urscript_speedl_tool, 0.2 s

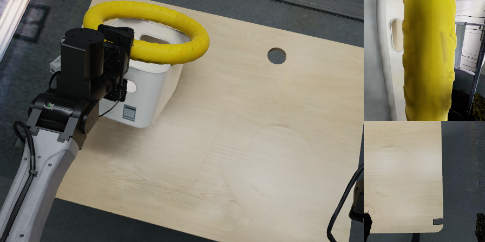R 335 644 81, 14 87 47, 96 0 -28, 94. L -112 689 366, 27 62 74, 20 -78 59, 94. Camera 963, 0 95 31, 100 0 0

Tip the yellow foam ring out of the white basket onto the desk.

speedl(in_tool([0.000, 0.000, 0.000, 0.00, 0.00, 0.00]), a=5) # right
rq_move(0) # right
speedl(in_tool([0.000, 0.036, 0.030, 0.16, 0.00, 0.00]), a=5) # left
rq_move(0) # left
